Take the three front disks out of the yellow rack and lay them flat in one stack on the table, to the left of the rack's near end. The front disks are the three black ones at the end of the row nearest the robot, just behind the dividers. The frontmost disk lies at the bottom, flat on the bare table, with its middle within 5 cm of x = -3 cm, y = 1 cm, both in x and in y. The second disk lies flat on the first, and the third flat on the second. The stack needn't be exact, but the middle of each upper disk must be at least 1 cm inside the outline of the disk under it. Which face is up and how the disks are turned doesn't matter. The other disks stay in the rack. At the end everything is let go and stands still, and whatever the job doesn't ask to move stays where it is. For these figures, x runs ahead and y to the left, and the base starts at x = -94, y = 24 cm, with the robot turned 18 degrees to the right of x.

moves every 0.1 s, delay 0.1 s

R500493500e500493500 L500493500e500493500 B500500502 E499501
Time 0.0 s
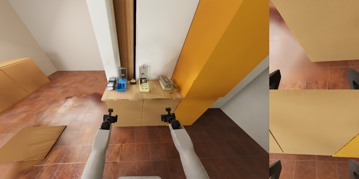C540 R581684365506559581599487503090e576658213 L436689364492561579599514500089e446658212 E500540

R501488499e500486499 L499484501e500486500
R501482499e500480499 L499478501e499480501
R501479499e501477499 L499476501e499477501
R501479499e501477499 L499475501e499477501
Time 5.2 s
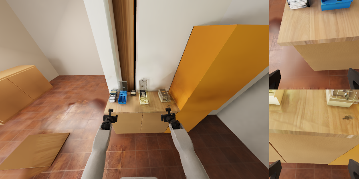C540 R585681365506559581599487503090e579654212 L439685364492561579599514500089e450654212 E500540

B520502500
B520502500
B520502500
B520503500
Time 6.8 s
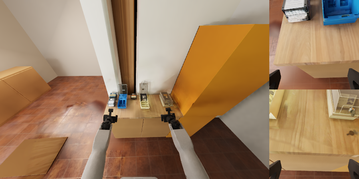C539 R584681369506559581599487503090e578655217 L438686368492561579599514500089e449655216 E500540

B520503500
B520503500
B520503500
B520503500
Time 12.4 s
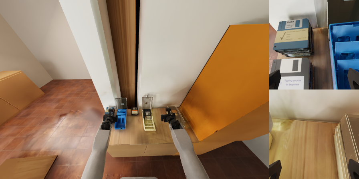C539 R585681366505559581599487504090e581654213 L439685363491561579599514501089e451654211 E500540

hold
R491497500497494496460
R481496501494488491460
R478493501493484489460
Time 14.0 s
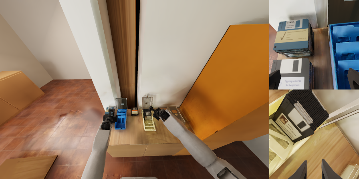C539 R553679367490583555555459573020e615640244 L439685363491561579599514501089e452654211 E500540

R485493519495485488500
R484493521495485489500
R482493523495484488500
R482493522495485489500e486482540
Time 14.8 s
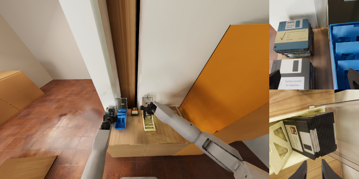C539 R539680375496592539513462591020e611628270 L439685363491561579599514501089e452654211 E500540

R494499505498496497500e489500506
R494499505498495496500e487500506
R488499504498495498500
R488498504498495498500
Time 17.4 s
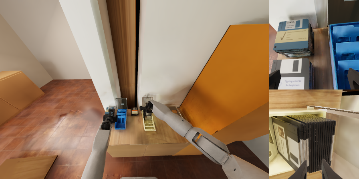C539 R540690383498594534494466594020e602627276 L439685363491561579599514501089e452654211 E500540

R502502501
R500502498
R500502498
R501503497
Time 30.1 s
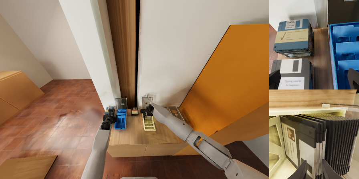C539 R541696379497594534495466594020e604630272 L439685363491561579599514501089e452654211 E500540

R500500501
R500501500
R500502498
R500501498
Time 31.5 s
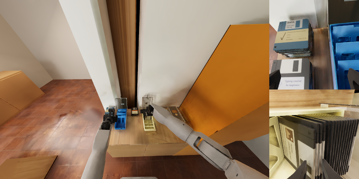C539 R541696379498593536495464593021e604631271 L439685363491561579599514501089e452654211 E500540

R499487506
R499484510
R499483513
R499483516
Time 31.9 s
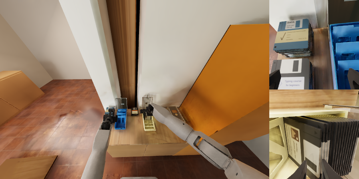C539 R541696377498595532495468595021e603630272 L439685363491561579599514501089e452654211 E500540

R500486514503500500500
R501488511503500500500
R503492507503501500500
R503493506503501500500
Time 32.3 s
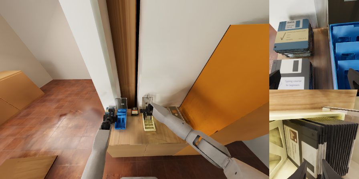C539 R540695378497595532495468595021e603630273 L439685363491561579599514501089e452654211 E500540

R503492508503500500500
R503492509503500500500
R503490511504501499500
R503489511504501499500
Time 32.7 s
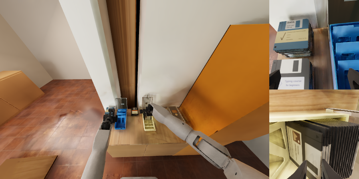C539 R540696377497595531495469595021e603630272 L439685363491561579599514501089e452654211 E500540

R503489511503500500500
R504489511503500500500
R503492507
R502493505
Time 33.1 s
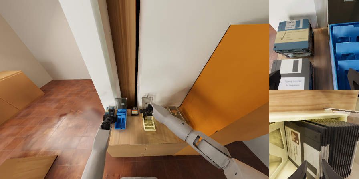C539 R539696378497595532495468594021e603630272 L439685363491561579599514501089e452654211 E500540

R502494504
R501496503
R501497502
hold
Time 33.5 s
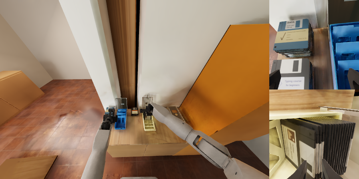C539 R540695379497594533495467594021e603630273 L439685363491561579599514501089e452654211 E500540

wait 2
R500500499
R500502498
R500503498
R500503498
R500503497
R500504497
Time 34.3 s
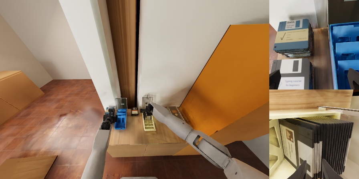C539 R540695379497594534495466594021e603630273 L439685363491561579599514501089e452654211 E500540

R500505496
R499505496
R499505497
R499505497
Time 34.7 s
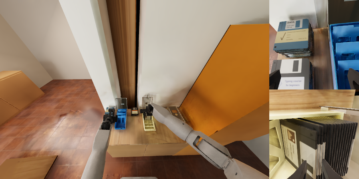C539 R540696379497594534495466594021e603630272 L439685363491561579599514501089e452654211 E500540

R499503497
R498502497
R498502497
R498502497
R498502497
R498501498
R499500498
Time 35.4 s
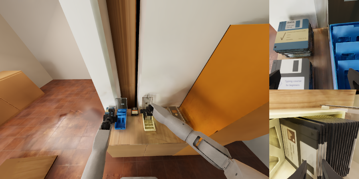C539 R541697379497594534495466594021e603630272 L439685363491561579599514501089e452654211 E500540

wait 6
R499500499
R500501500
R500502500
R500502499
R500502499
R500502499
R500502499
R500502499
R500502498
R500502498
R500502498
R500502499
R500502499
R500502498
R500502498
R500502498
R500503497
R500503496
R500504495
R501504494
R501504493
R501504492
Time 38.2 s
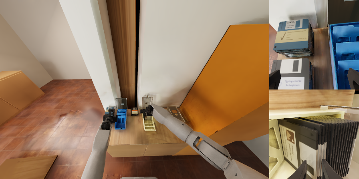C539 R541697379497593536495464593021e603631271 L439685363491561579599514501089e452654211 E500540

R500503491
R500503489
R500502489
R501502488
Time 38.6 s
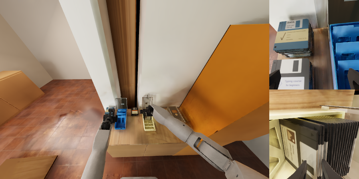C539 R540697378497593537495463593021e604631270 L439685363491561579599514501089e452654211 E500540

R501502487
R501502486
R502502486
R502502486
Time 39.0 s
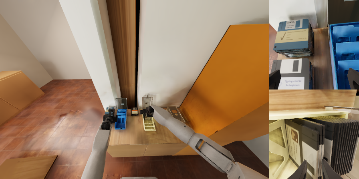C539 R540696376497593537495463593021e605632269 L439685363491561579599514501089e452654211 E500540

R502502486e502504490
R502503486e502505489
R501504485
R502504488
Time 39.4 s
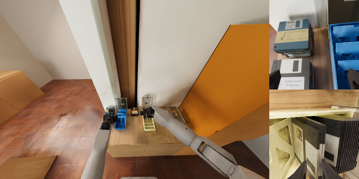C539 R541695372497593537495463593021e606633266 L439685363491561579599514501089e452654211 E500540

R502503488
R503504487
R502504489
R502504493
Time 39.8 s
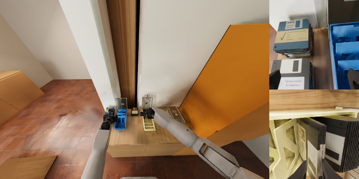C539 R540695370497593537495463593021e608633264 L439685363491561579599514501089e452654211 E500540

R502504494
R503504495
R502504495
R502504494
R502504495
R502503496
R502503496
R502503496
R502504494503501500500
R502504492507501500500
R503505490509500500500
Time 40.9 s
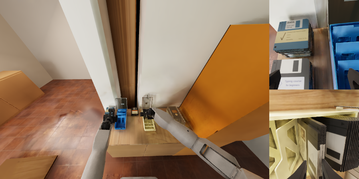C539 R538696370497592540497460592021e604635262 L436686366492561579599514499089e446655214 E500540

R503506488508500500500
R503506488506500500500
R503506488504500500500
R503498492e499505486
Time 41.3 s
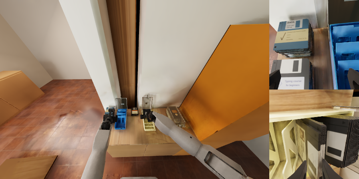C539 R538696368497586551497449586021e606638255 L436686366492561579599514499089e446655214 E500540

R503490496501500500500e498504491
R501493499502501500506
R500493504504500500506
R500491510501500500514
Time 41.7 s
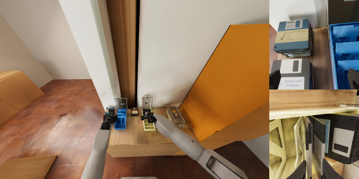C539 R539696365497586551498449586024e606639252 L436686366492561579599514499089e446655214 E500540

R500490514498500500511
R501493515492500499509e488495519
R500495515488501499500e484493525
R497494512493501500500
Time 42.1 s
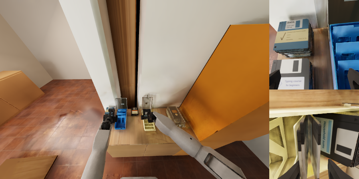C539 R539698365498591542497458591037e604639255 L436686366492561579599514499089e446655214 E500540

R498493513494500500500
R499496511490499500500
R500497510491500500500
R499495513493501500491
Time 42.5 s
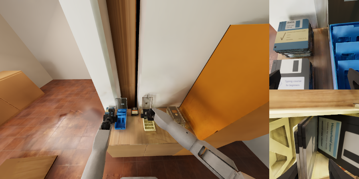C539 R539699367498596528497472596038e600637261 L436686366492561579599514499089e446655214 E500540

R498496509491500500491
R498497508493500500494
R497490512500500500473
R498489510502500500473
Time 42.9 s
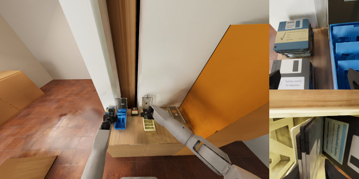C539 R539702367499599516497484599022e597635267 L436686366492561579599514499089e446655214 E500540

R499491508502500500486
R499493506502500500492
R498492507502500500492
R499494505501500500492
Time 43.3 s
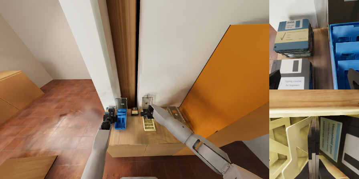C539 R539700368499599516497484599009e597634268 L436686366492561579599514499089e446655214 E500540

R499495504
R499495504
R499496502
R499497501
hold
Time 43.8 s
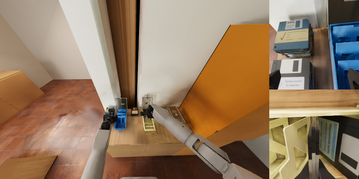C539 R539700369499599517497483599009e597634268 L436686366492561579599514499089e446655214 E500540

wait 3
R500490499
R500482497
R501467495503499501492
R502456495506498501492
R502453492506498501492
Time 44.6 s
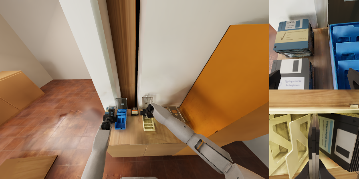C539 R538692367499598519496481598009e600633268 L436686366492561579599514499089e446655214 E500540

R502455491506498501492
R496468488510497501492
R490480486514497502492
R483496480517496503492e503519462
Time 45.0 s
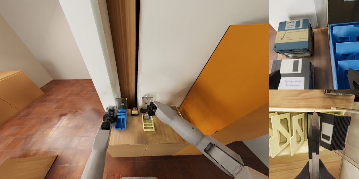C539 R536674366495595532494468594009e607632264 L436686366492561579599514499089e446655214 E500540

R478509473516495503492e498523455
R473514471517494503492
R470512471517494503492
R471511473517494503492
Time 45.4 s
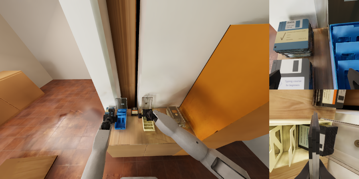C539 R528675359489583555490445583009e607639250 L436686366492561579599514499089e446655214 E500540

R473511475518494503492e491517455
R473513476518495503492e488517454
R471516474517495504492
R470523471515494504492
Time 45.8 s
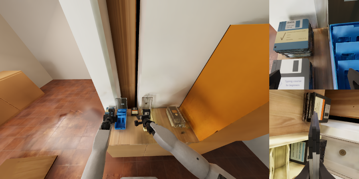C539 R517677353482564575488423563009e604645236 L436686366492561579599514499089e446655214 E500540

R473525473514495503492
R486519483508498501492
R490522487503499500492
R490521493
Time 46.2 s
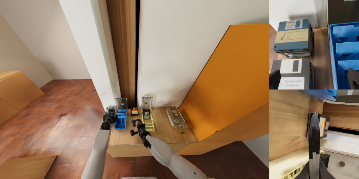C539 R507687343475551582487414550009e600649224 L436686366492561579599514499089e446655214 E500540

R489522493502500500492
R489521491
R491520490501499500492
R494515493
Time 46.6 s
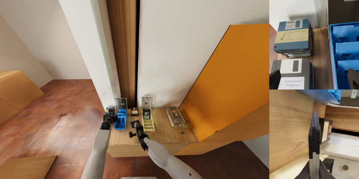C539 R504694342475548584487412547009e595651222 L436686366492561579599514499089e446655214 E500540

R497512495
R498509497
R497507497
R497506496
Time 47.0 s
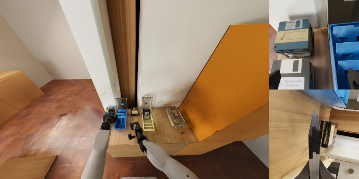C539 R502699341475548584487412546009e593651221 L436686366492561579599514499089e446655214 E500540

R497506496501499500492
R498507496
R499506496
R499503497
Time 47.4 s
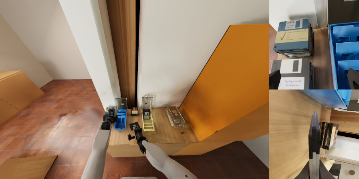C539 R502701340475547584487412545009e592652221 L436686366492561579599514499089e446655214 E500540

R499500498
hold
Re497500495
Re497500495
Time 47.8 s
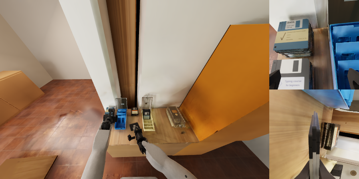C539 R501702340474547584487412545009e592652220 L436686366492561579599514499089e446655214 E500540

R499501497
hold
hold
hold
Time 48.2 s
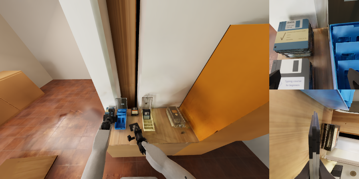C539 R501702339474547584487412545009e591652219 L436686366492561579599514499089e446655214 E500540

hold
R503507490
R505514481
R505513482
R504514490
R502512499
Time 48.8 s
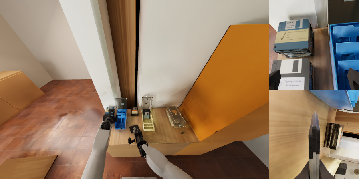C539 R502706334474547584487412546009e591652216 L436686366492561579599514499089e446655214 E500540

R502509502
R501507501499501500492
R500506498496500499506
R500507496493500499500
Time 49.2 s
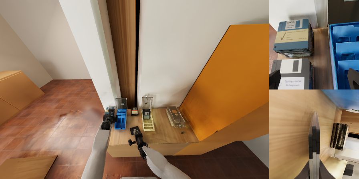C539 R502710333474548584486412546009e591652215 L436686366492561579599514499089e446655214 E500540

R502509496490500497508
R503511494488501497500
R503511494490500497500
R504513492491500497514
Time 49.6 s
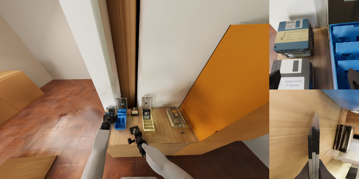C539 R502710334475555580485417553010e591652218 L436686366492561579599514499089e446655214 E500540

R505516490489500497500
R505512493492501497495
R504504500495501498488
R503503500494500498491
